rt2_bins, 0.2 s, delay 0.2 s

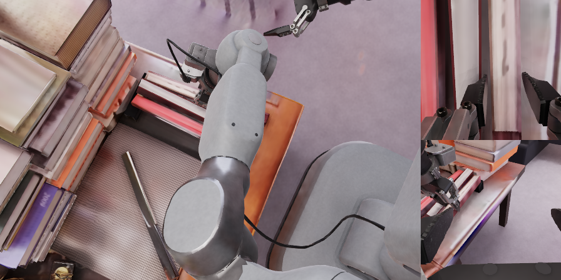R 416 -278 190, 76 52 -40, 57 -82 1, 100. L 475 -90 41, 28 5 -96, 18 -98 0, 35. Camera 289 194 965, 11 -20 -97, -88 -48 0

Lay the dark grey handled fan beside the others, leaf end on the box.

0 128 128 128 128 128 128 0 127 136 149 128 128 122 168
